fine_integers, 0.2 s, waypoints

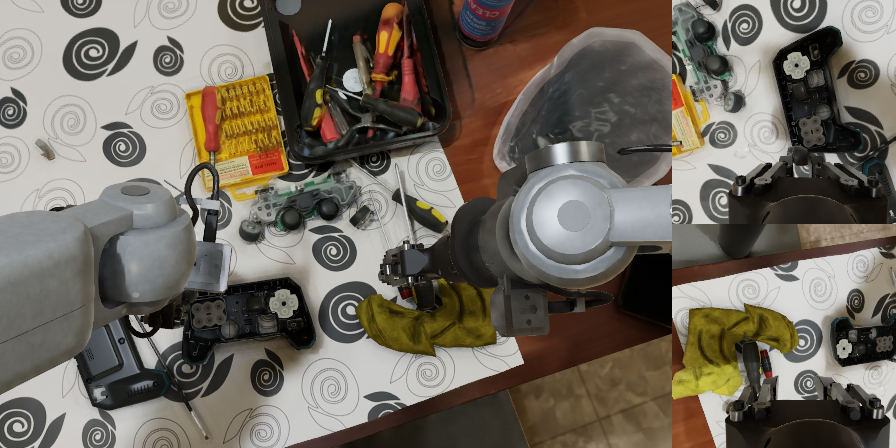R 325 -95 107, 12 32 -94, 20 92 34, 42. L 388 136 59, 0 0 -100, -92 40 0, 18. Camera 231 11 999, 19 -6 -98, -33 -95 0
32474,-9514,10691,3346,29977,5119,4205,38773,13570,5875,17204,-26279,-30,1786

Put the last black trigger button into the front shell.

32500,-9511,10715,3337,29972,5123,4294,37409,10972,5978,18877,-25082,-13,1052
